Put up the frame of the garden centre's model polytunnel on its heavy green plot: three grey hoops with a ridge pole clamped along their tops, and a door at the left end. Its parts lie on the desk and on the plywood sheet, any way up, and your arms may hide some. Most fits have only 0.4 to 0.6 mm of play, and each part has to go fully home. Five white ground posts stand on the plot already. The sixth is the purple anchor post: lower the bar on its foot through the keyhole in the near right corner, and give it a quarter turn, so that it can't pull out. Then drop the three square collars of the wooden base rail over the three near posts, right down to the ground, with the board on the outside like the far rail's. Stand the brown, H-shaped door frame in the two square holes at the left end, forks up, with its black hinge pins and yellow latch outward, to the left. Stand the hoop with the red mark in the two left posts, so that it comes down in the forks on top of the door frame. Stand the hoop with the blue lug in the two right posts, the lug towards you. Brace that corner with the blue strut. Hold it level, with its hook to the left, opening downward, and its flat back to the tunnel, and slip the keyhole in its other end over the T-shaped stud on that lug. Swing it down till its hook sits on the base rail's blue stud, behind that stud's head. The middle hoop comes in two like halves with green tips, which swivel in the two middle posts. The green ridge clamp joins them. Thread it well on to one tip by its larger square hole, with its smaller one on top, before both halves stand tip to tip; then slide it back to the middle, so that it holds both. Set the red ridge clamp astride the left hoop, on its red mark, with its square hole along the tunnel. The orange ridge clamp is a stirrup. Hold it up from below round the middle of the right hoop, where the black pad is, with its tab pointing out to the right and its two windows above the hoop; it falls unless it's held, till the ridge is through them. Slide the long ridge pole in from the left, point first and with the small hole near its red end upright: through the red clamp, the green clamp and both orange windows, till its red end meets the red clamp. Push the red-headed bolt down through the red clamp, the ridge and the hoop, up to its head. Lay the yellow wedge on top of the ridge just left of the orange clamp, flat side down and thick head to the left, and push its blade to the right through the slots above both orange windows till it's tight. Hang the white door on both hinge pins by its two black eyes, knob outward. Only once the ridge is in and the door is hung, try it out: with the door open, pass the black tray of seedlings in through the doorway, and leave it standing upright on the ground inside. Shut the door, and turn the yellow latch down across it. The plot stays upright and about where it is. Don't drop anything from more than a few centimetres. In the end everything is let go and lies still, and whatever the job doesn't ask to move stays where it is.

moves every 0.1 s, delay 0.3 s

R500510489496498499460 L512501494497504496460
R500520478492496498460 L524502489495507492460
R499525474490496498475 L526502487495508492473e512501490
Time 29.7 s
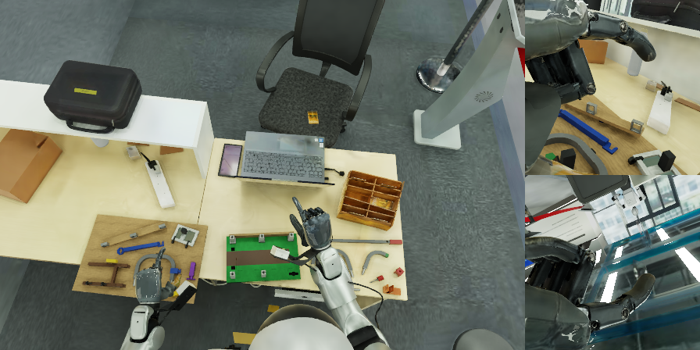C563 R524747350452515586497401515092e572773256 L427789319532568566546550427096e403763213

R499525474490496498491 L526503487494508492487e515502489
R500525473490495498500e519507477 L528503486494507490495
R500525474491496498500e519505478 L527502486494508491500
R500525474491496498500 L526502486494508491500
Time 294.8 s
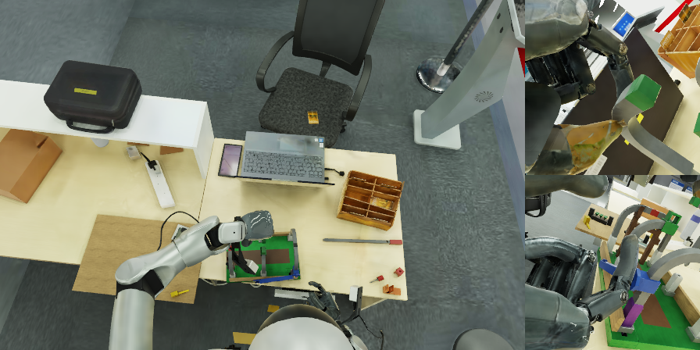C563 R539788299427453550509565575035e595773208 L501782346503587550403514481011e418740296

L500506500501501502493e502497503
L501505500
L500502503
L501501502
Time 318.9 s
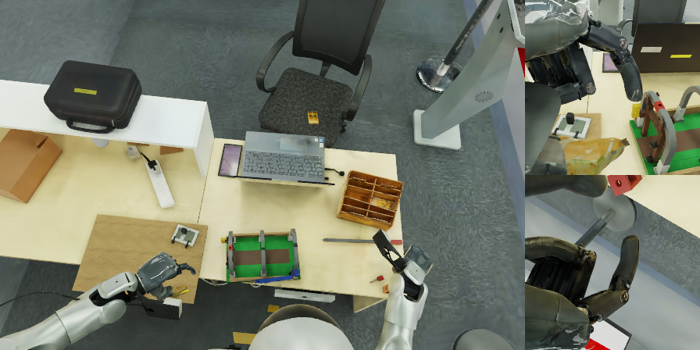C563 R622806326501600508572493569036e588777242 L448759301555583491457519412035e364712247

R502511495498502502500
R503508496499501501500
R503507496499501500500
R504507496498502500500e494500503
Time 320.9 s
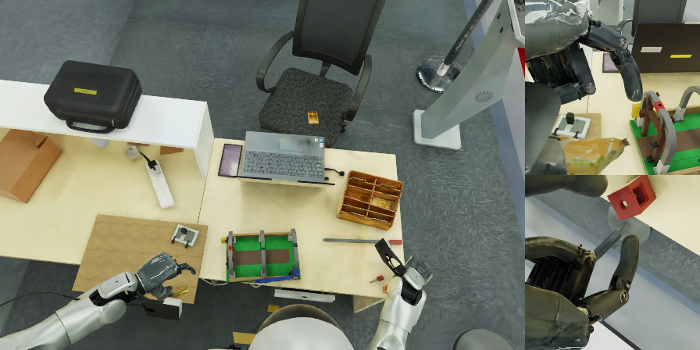C563 R626819320500600500576500565036e583777243 L448759301555583491457519412035e364712247

R499507500
R499507500
R499506500
R499506500
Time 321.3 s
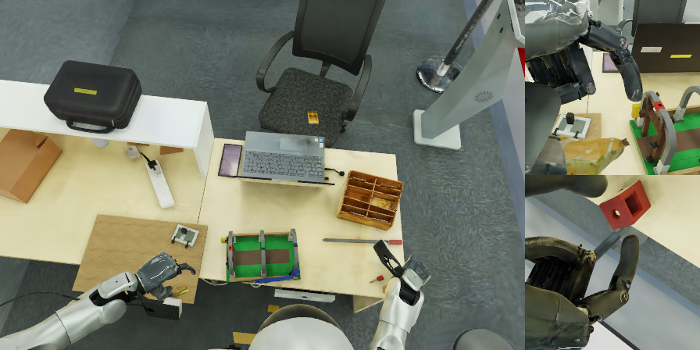C563 R626822319500600500576500565036e583777243 L448759301555583491457519412035e364712247

R500505500
R500502500
hold
hold
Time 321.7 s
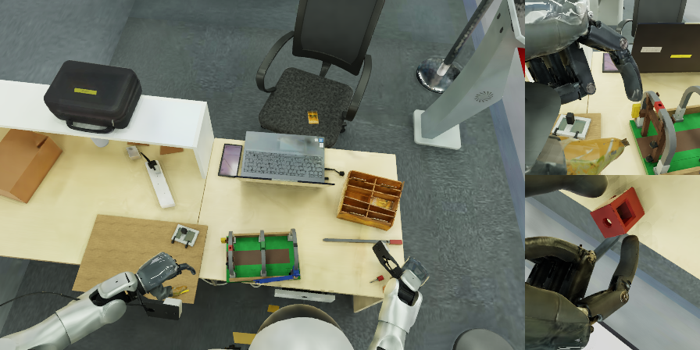C563 R626824319500600500576500565036e583777243 L448759301555583491457519412035e364712247

hold
R499500500500499501466
R500500500500499501466
R500500500500500500484
R500500500500500500484
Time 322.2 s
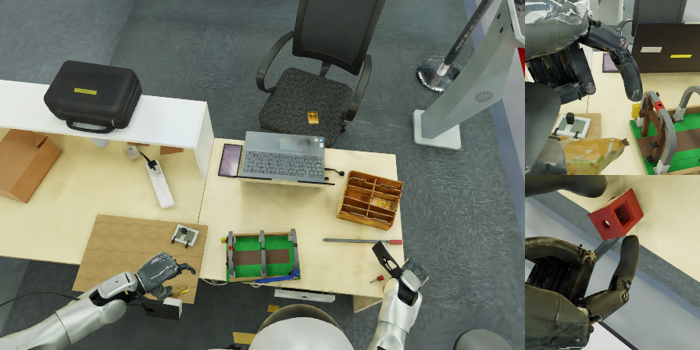C563 R626825319500600499576500566028e583777243 L448759301555583491457519412036e364712247

R500500500501500500484
hold
hold
hold
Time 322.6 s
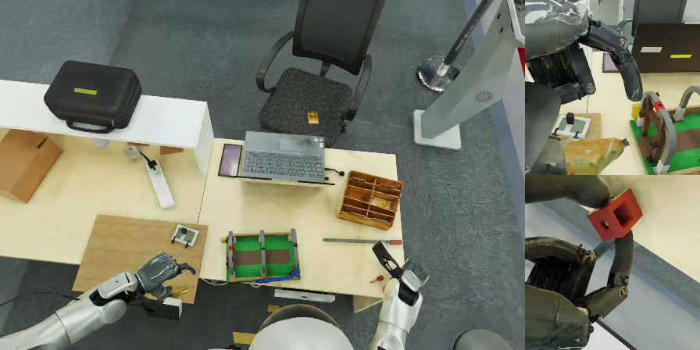C563 R626825319500600500575500566021e583777243 L448759301555583491457519412036e364712247

hold
R499477501
R499454500
R501467501
R501490502
hold
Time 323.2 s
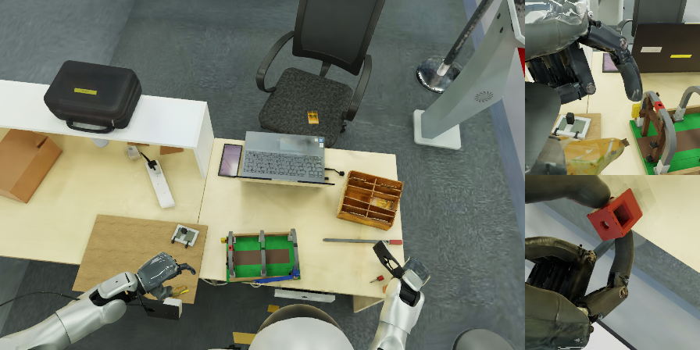C563 R625819319499600499575501566021e583777242 L448759301555583491457519412036e364712247

hold
R486494500501495499490 L511497506498504497500
R472488500503490497490 L522494512496507493500
R467487498504489497490 L527490517497507490500
R468488497503489497490 L528489518497507489500
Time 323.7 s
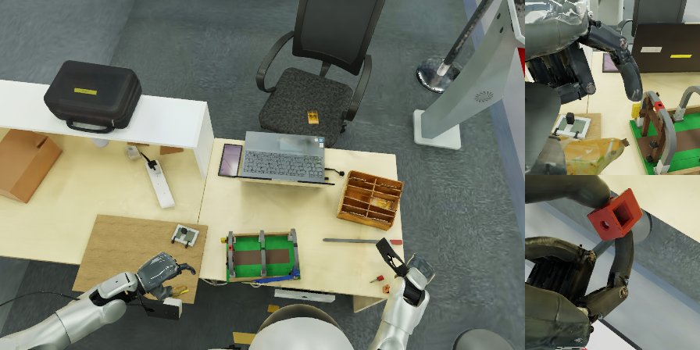C563 R625813319500600501574499567021e582777242 L448759301555583489456518412036e364714247

R468487497503488496490 L529489518496507489500
R468487498504488496490 L529489517496507490500
R468488497504489497490 L529489517496507490500
R467487498504489497490 L529489517496507489500
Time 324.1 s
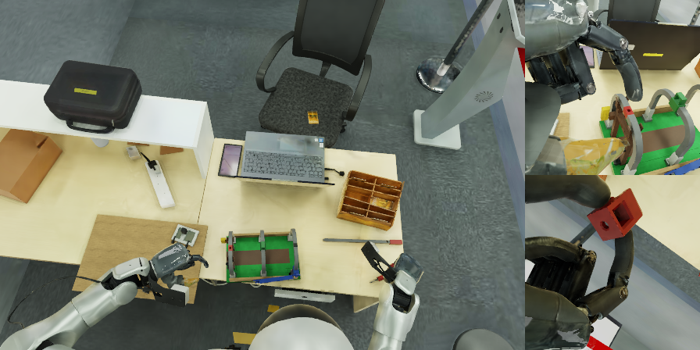C563 R612807319504600507563492578021e579778235 L458757306563575477449517416036e369727254

R468487498504489496490e506500485 L528489516497507490500
R468487498504488496490e509500487 L528490516496508490500
R469487497503488496490 L529490517496508490500
R469487498503489497490 L528490516496507491500
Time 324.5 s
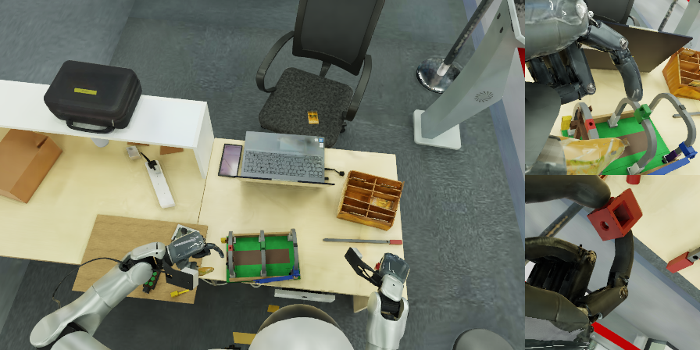C563 R598801318508599514549484586021e577779229 L469754313569563466443518420036e378739264

R469487498504489497490 L530494509497506492500
R468487498504488496490 L533499503497505493500e531518514
R469487498504488496490 L533502499497505494500e531518510
R469486498504489496490e511500500 L520501499498503496500
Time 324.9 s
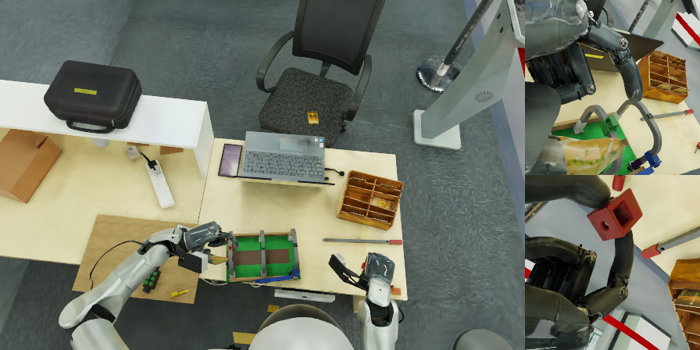C563 R585795318509597521533477592021e579778224 L479751319573552455438521424036e389745274

R468486498504489496490e513500502 L507500499
R469486500504488496490
R469485500504488496490
R468485500505488497490
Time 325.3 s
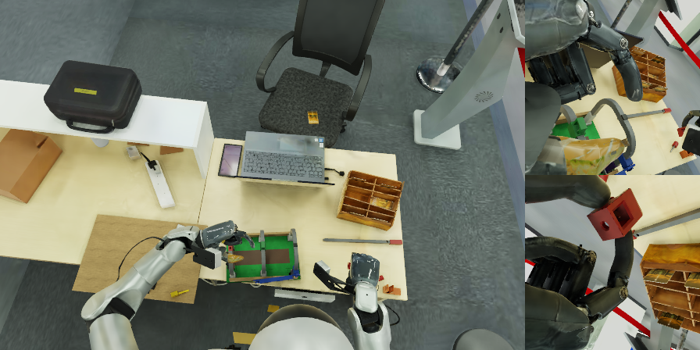C563 R572790317511595528516471594021e582778223 L489752319573545449436522427036e398750278

R469485500505489497490
R470485500504489496490
R468484500504488496490e510500518
R469484500505489497490e511499520
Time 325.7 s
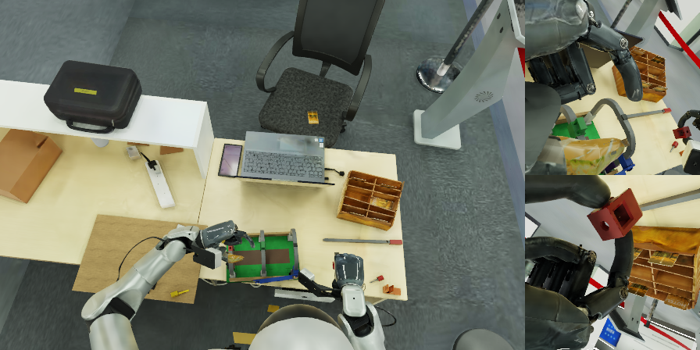C563 R559784316510593535498465594021e584778226 L489752319573545449436522427036e398750278

R470484500505489496490
R468485499505488496490
R469484500505488497490
R469485500504489496490 Le503505498
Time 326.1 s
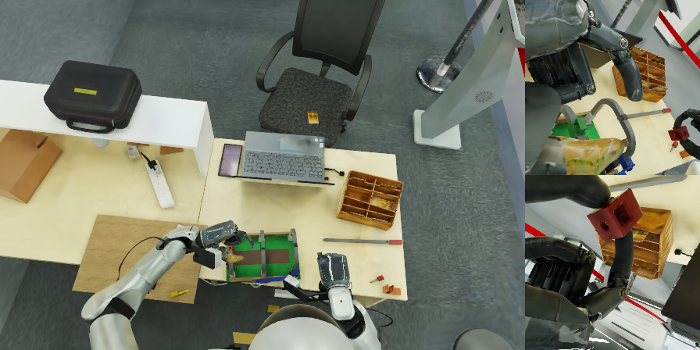C563 R546779316508590542482460590021e586778232 L489752319573545449436522427036e398750278

R468485501505489496490e499496528 Le504505497
R468485500505489497490e501495530
R470485501505489496490
R468484501505488496490
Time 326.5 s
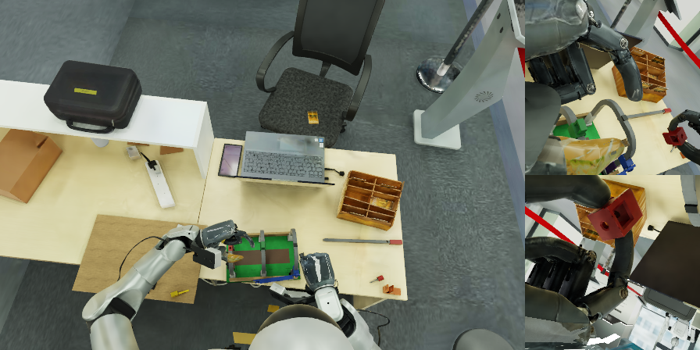C563 R532773315505587548465456583021e585778240 L489751319573546449435523427036e399751277

R469484500505489496490
R469485500505489496490
R468485500504489497490e492489530
R472485501504490497490e493487529
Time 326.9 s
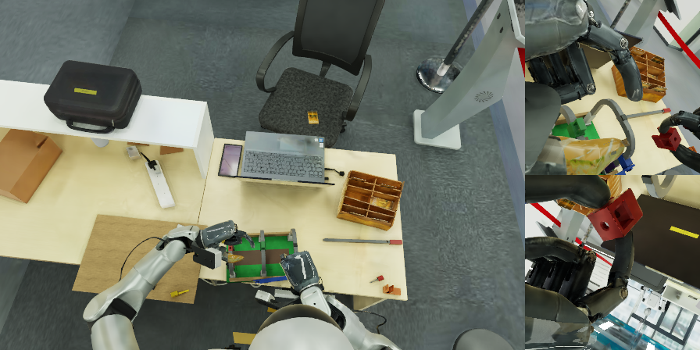C563 R519767315501584554449454573021e583775250 L489751319573545449435523427036e399752277

R483489502504494497490
R486493500503495498490
R485493500502494498490
R485492501502495498490
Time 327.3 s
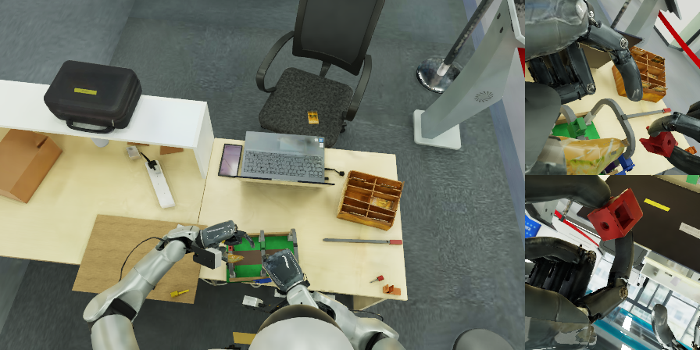C563 R508762314496581558438452562021e579771260 L489752319573545449436522427036e399752277

R488494501502496499490
R490495500502496499490e499493512
R492496500501497499490e500493511
R495496501
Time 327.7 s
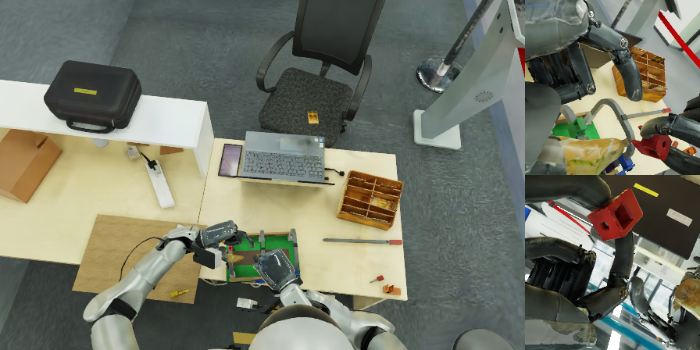C563 R502759314494580560432452556021e577769264 L489752319573545449436522427036e399752277

R495497500501498499490 Le503504498
R495498500 Le504505498
R495497501501498499490
R495497500
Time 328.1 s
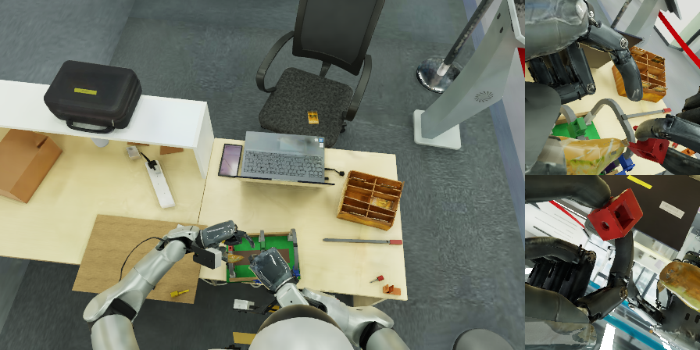C563 R499758314492579561430452553020e576767268 L489752319573546449436523427036e399752277

R497498500
hold
hold
hold
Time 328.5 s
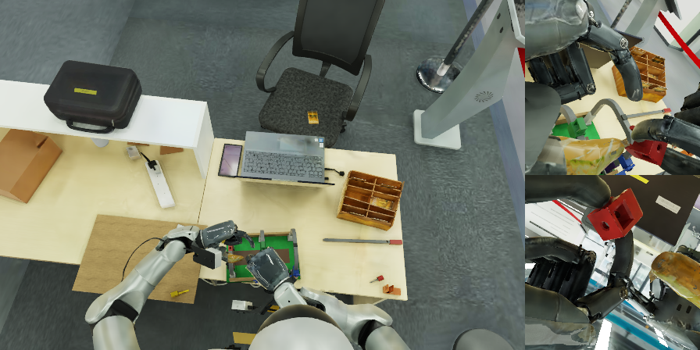C563 R497757314491579561428452551020e575766269 L489752319573545449436523427036e400753276

L505503495
L509505492
L510505491499501500500
L506503495
L505502496
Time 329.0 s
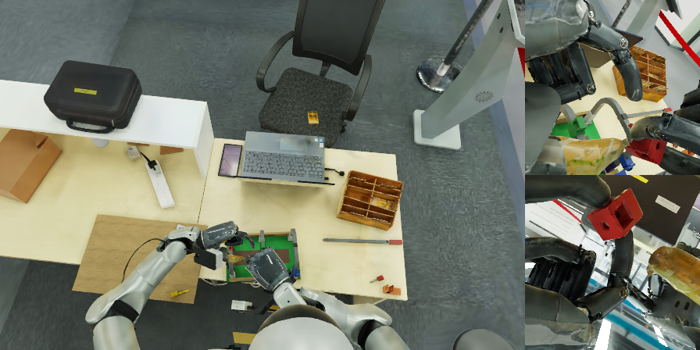C563 R497757314491579561428453551020e575766269 L490752318573546450436522427036e400753276

L505503495
L506503495
L505502496
L505502496
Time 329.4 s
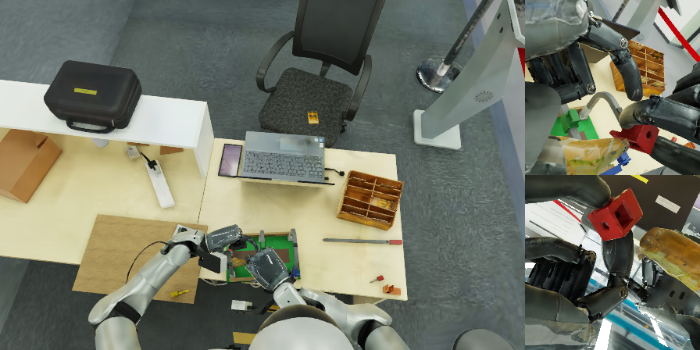C563 R497757314491579561428453551020e575766269 L492754316573545449435521427036e402755275

L505502496
L505502496
L503501497
hold
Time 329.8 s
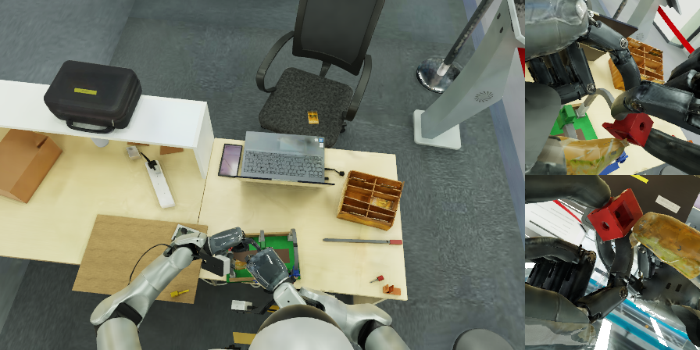C563 R497757314491579561428453551020e575766269 L494755315573545449435521427036e402756275

hold
hold
hold
L500500500500500500462
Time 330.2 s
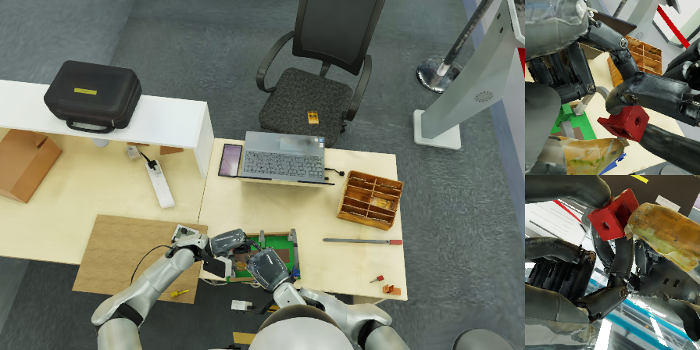C563 R497757314491579561428453551020e575766269 L495756314573545449435521427036e403756274

L500500500500500500462
L500500501500500500485
L499500502500500500486
L499500501500500500486
L499500501500500500486
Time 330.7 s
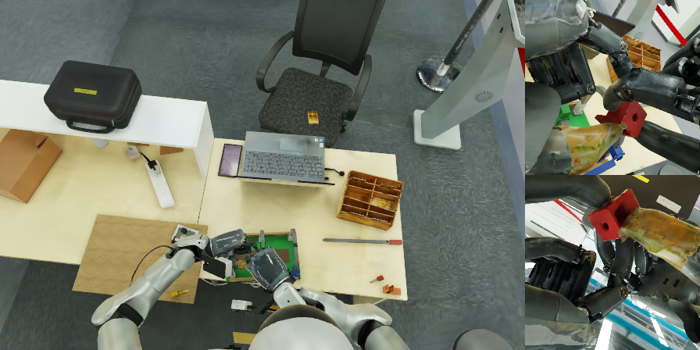C563 R497757314492578562428453551020e575766269 L495755313573545448435522427018e403756274

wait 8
R500500500500499500520
R500500500500499500520
R500500500500500500514
hold
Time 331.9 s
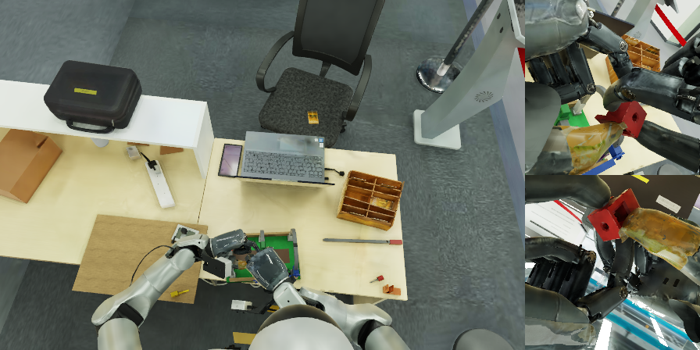C563 R497757314492578561428453551020e575766269 L495756313572545448434522428018e403756274

hold
hold
hold
hold
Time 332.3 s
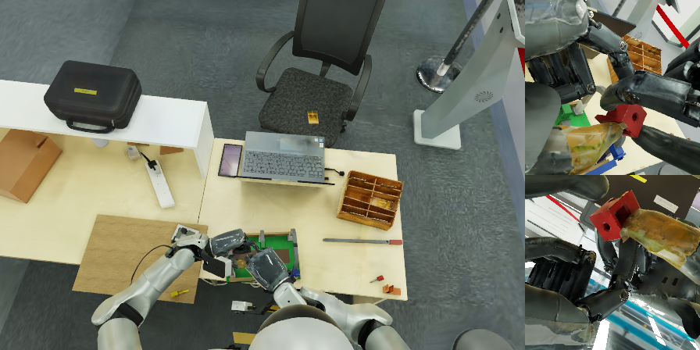C563 R497757314491579561428453550031e575766269 L495756314573545448435522427018e403756274

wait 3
R501492493
R502483486
R501478483
R501478483
R500487489
R499495496
hold
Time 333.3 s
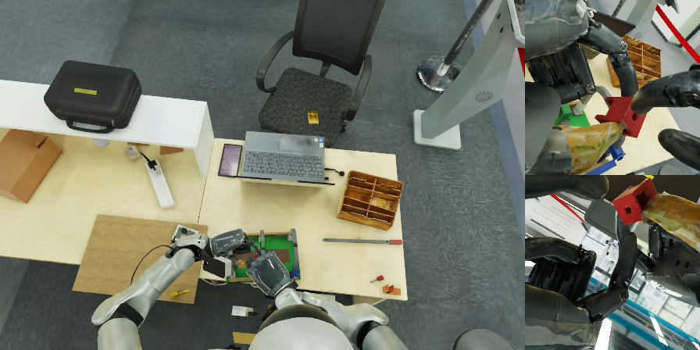C563 R498750309492578562428453551031e572766269 L495756314573545448435522427018e403756274

hold
hold
L494498506495493498490
L487495512490487495490
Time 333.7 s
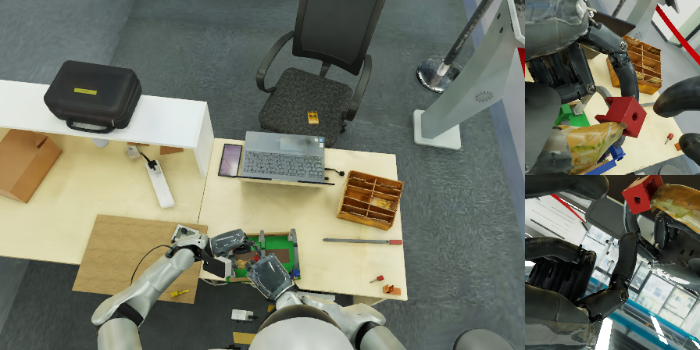C563 R498748307492578562428453550031e570766269 L495756314573545448435522427018e403756274

R505508498496494501507 L483501511488486494490
R511516496491488502507 L483505510488486495490
R517520497490487503505 L484510510488485495490
R517519497490487503500 L484513511488485494490
R517520498489488502500 L484518510487486494490
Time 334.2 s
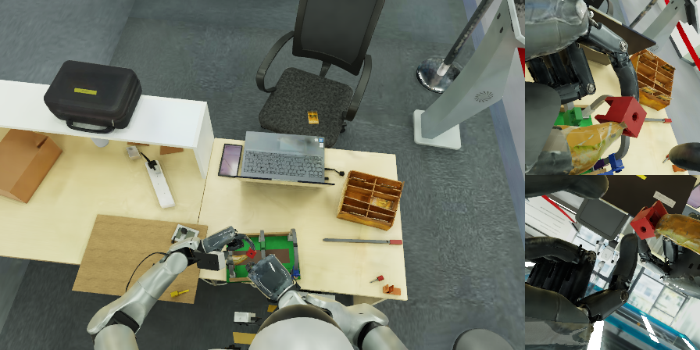C563 R498750306486581557425454547034e574766269 L490754319584533457450516415018e400758268

R516520498489488502500 L484520510487486494490
R516521498490487502500 L485524510488485494490
R516520498490487502500 L485526510488485494490
R516520499490488502500 L486530510488486494490
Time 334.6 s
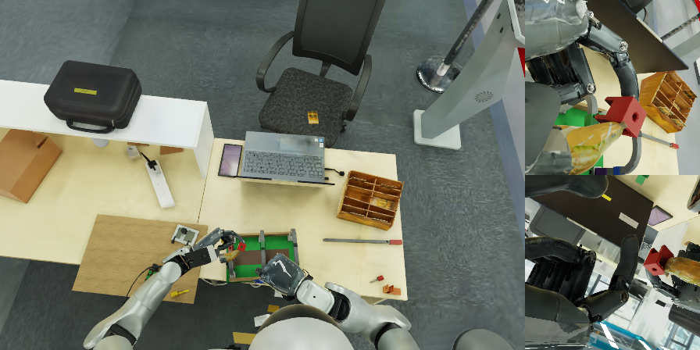C563 R504758304472588539418457538035e588766268 L483758324594520473471504404018e399762259

R515517500491489502500 L488530509489488495490
R511512501494493501500 L492521505492492496490
R505505502 L495518503495495497490
R501501501 L497518503497496498490
